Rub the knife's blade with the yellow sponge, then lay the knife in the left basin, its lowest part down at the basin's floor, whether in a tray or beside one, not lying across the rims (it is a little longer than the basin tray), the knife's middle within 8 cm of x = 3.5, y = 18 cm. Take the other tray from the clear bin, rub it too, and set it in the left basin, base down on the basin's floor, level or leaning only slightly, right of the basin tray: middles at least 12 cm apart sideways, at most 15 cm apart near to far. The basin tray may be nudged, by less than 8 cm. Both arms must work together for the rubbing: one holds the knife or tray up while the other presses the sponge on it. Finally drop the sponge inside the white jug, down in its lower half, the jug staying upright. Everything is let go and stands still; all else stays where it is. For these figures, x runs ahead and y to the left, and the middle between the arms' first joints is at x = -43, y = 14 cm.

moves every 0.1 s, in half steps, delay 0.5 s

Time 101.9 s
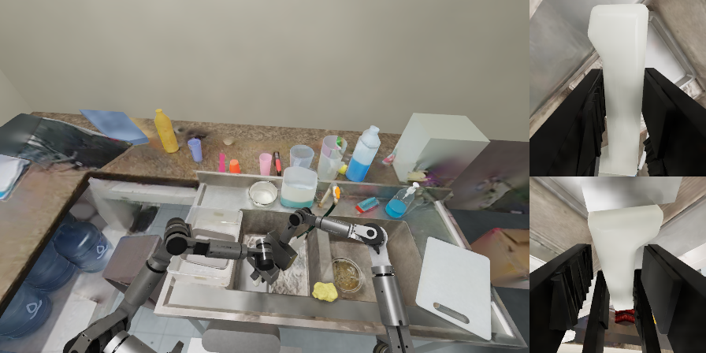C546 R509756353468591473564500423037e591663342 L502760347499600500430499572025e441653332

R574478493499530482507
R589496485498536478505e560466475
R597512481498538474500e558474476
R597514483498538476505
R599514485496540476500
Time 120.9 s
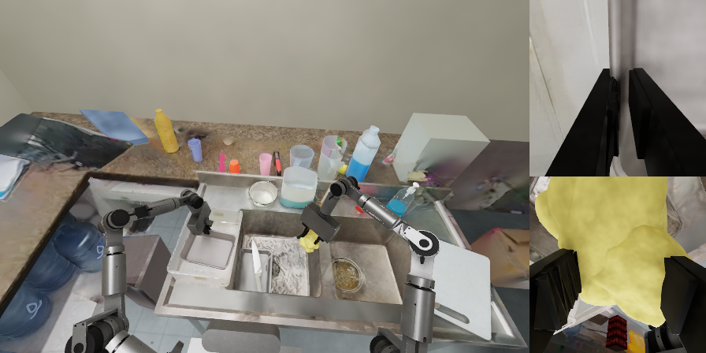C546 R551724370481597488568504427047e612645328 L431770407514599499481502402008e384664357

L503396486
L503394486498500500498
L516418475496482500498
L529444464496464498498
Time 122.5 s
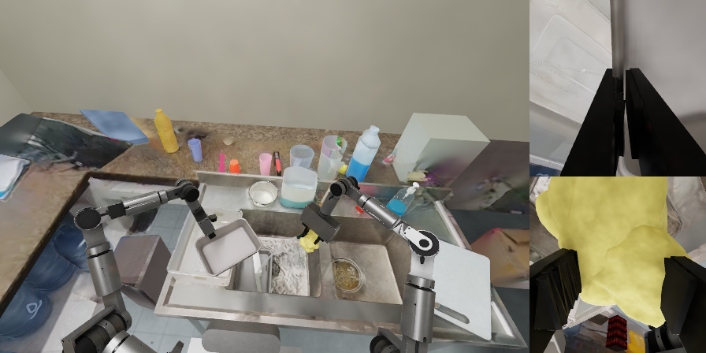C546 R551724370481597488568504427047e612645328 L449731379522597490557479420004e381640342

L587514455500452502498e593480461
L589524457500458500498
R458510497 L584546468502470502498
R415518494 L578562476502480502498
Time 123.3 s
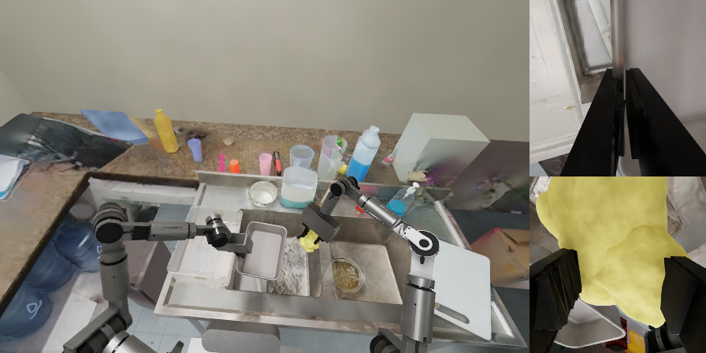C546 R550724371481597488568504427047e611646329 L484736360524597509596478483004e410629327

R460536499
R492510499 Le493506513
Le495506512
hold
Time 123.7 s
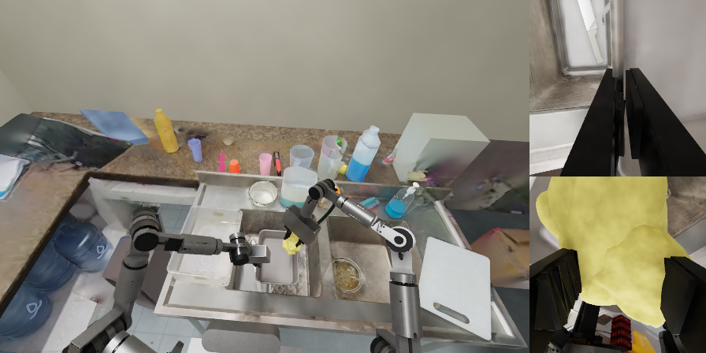C546 R530730370481597488568504427047e598648333 L499751356522597512597478493004e427636326

hold
hold
hold
hold
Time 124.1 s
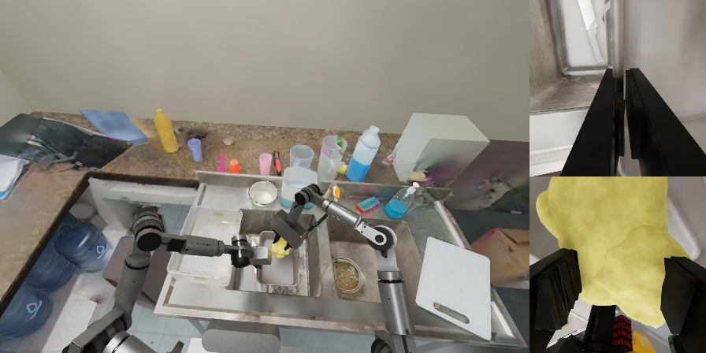C546 R522736369481597487568504427047e590652336 L500751356522597513597479493004e428637327

hold
R499524486
R498546470
R499550466
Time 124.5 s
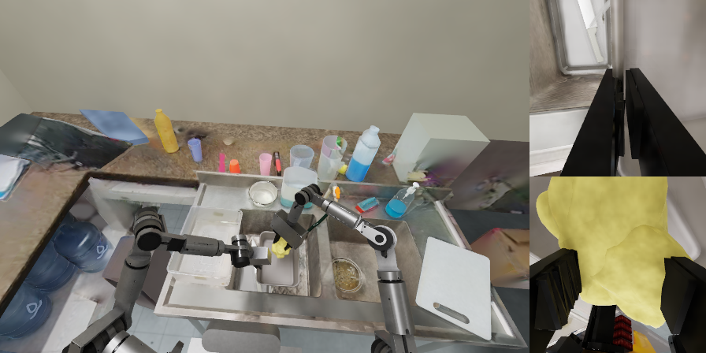C546 R522736369481597487568504427047e590652336 L499752356522597512597479493004e428637327

R497552464
R500544468
R502536474
R500532476
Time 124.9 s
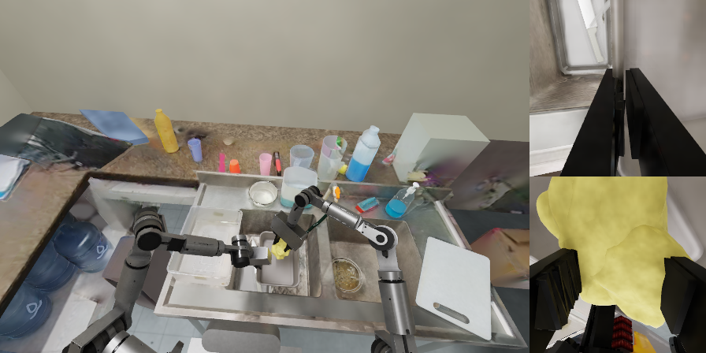C546 R521739368481597488568504427047e591652336 L499752356522597512597479493004e428637327

R498530478
R499516488
R502504498
hold
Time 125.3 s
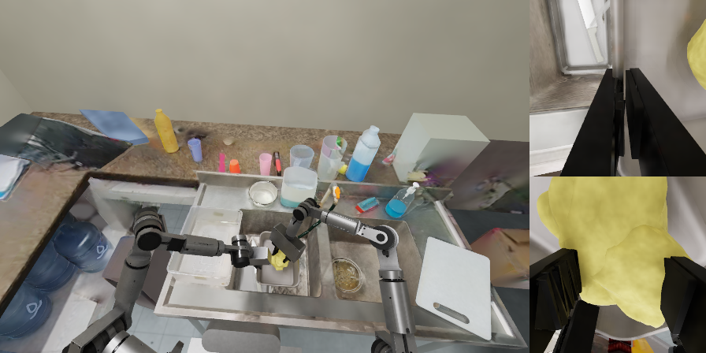C546 R521749361481597488568504427047e593653336 L499752356522597512597479493004e428638327

hold
R501500516
R502498532
R503500546
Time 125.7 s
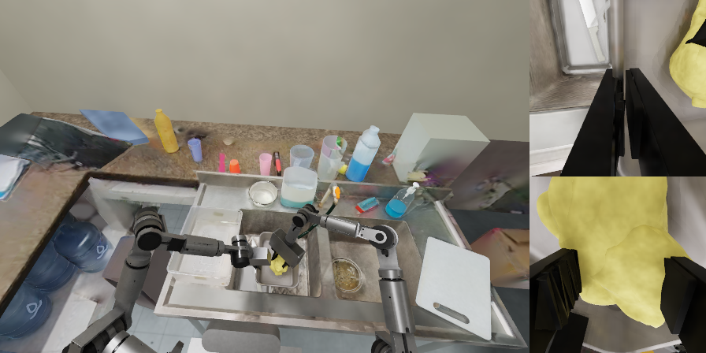C546 R520753358480597488568505427047e593653337 L499752355521597512598479493004e428638327

R504502558
R504504550
R503504540
R500502502
R497500466
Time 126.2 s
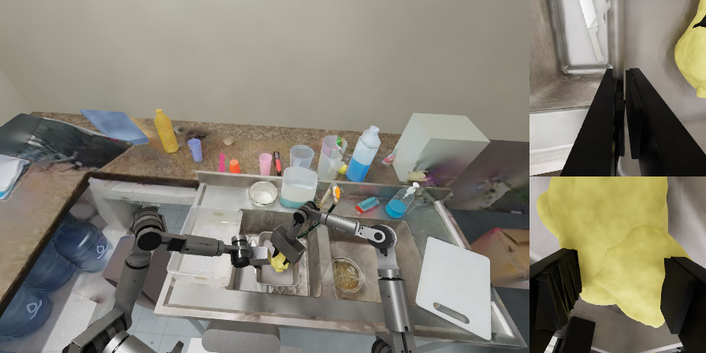C546 R522753363481597488568504426047e592655338 L499752356522597512598479494004e428638327

R496496444
R495496432
R498498440
R497498456
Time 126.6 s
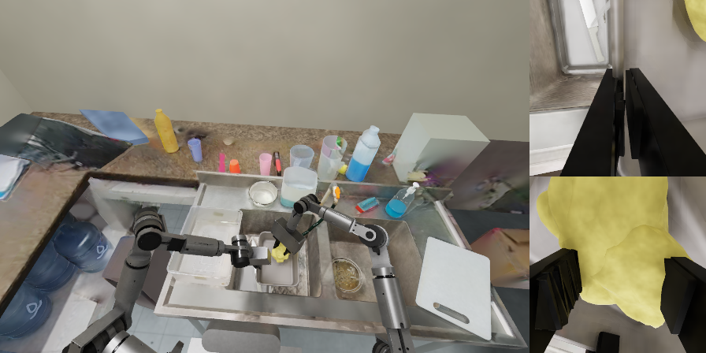C546 R523753372481597488567504426047e590659340 L499752356521597512598479494004e428638327

R500500496
R503500534
R504502556
R505504568
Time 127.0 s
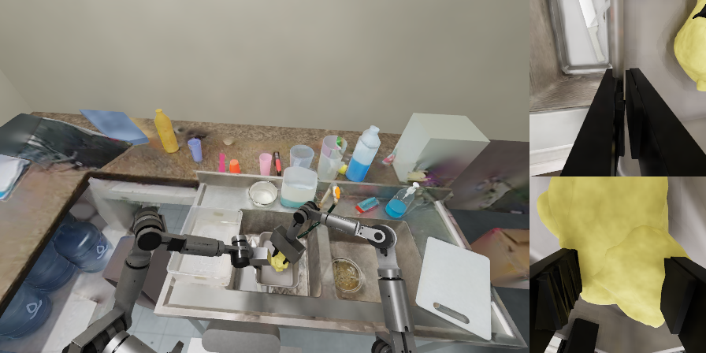C546 R521753361480597489568505427047e593654338 L499752355521597512598479493004e428638327

R504504558
R504502548
R500502504
R496500468
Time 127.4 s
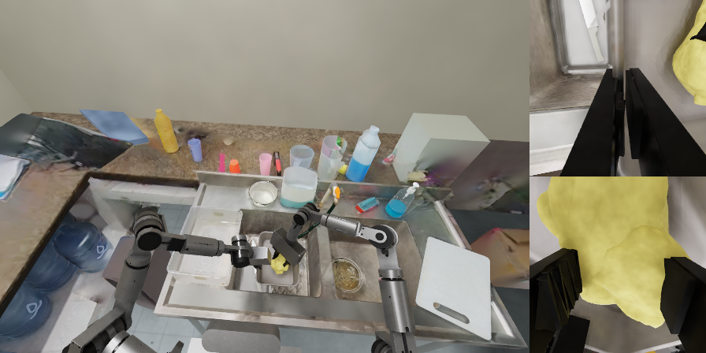C546 R522753361481597488568504426047e593654338 L499752356522597512598479494004e428638327

R498498446
R495498432
R496496442
R497496456
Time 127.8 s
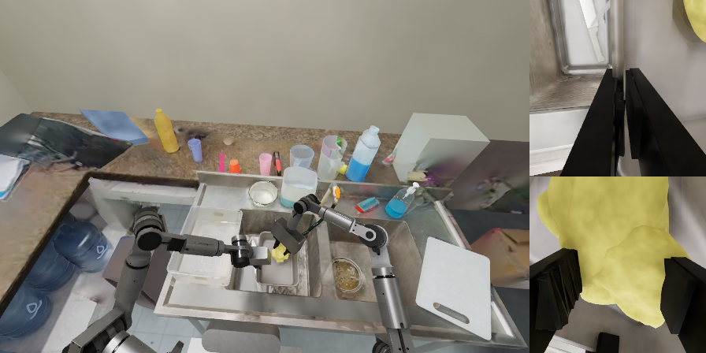C546 R523753372481597488567504426047e590659340 L499752356521597512598479494004e428638327

R502500496
R502500532
R504502554
R505504568
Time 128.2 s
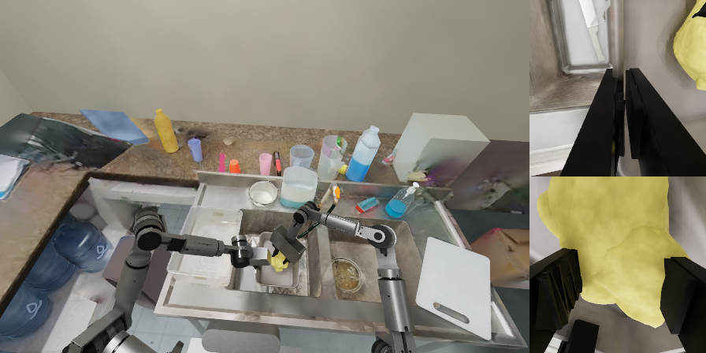C546 R521754361480597489568505427046e593655338 L499752355521597512598479493004e428638327

R504504558
R501504546
R502502524
R500502504
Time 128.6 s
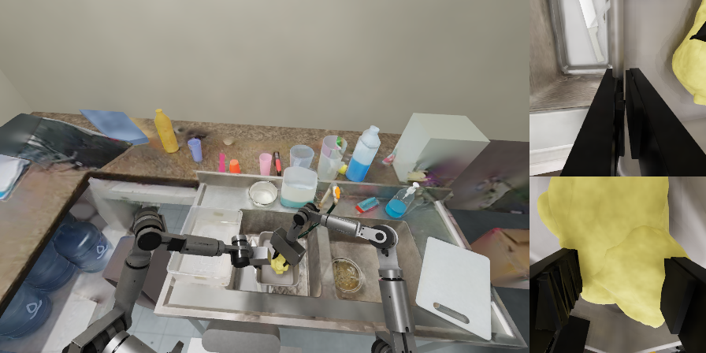C546 R522753361481597488568504426046e593654338 L499752356522597512598479494004e428638327

hold
hold
hold
R502462506 L507542518
